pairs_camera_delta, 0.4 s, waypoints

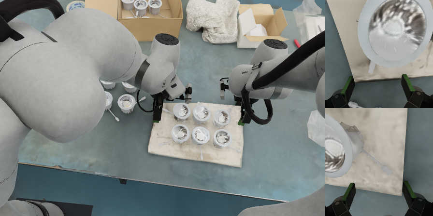R 301 28 998, -8 63 77, 7 -77 64, 86. L -22 16 979, -10 62 78, -5 78 -62, 86. Camera 888, 7 -45 -89

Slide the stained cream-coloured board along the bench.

R: position x=-4 y=+15 z=-4 rotation rx=+0.8 ry=-0.1 rz=+0.1 | L: position x=+3 y=+16 z=-6 rotation rx=+0.3 ry=+0.0 rz=-0.4
